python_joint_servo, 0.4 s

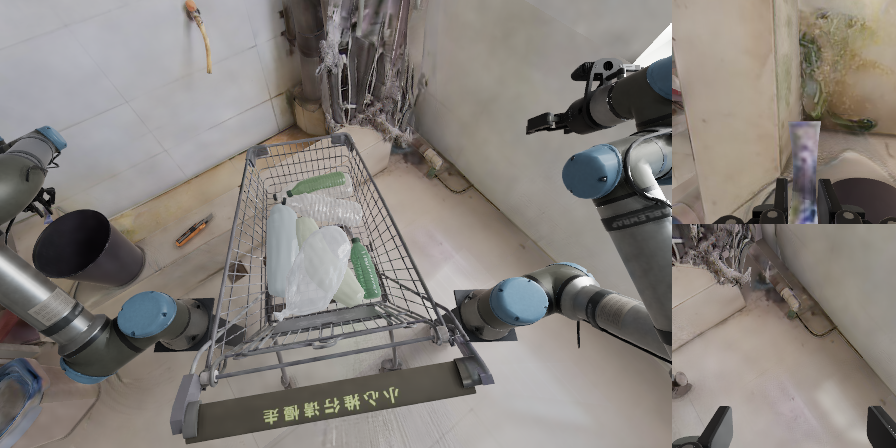R joints -74 -54 -112 -78 82 16, 372 -544 842, 49 -1 -87, -3 -100 0, 87. L joints 127 -51 79 -109 -74 2, 407 1047 464, -27 13 -95, 52 -82 -26, 23. Camera -149 -21 1429, 44 0 -90, -3 -100 -2
right.servo_j([-1.283, -0.935, -1.954, -1.355, 1.439, 0.282])
right.gripper.move(0.087)
left.servo_j([2.221, -0.887, 1.385, -1.899, -1.283, 0.036])
left.gripper.move(0.023)

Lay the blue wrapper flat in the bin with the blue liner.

left.servo_j([2.229, -0.932, 1.395, -1.855, -1.263, -0.008])
left.gripper.move(0.000)
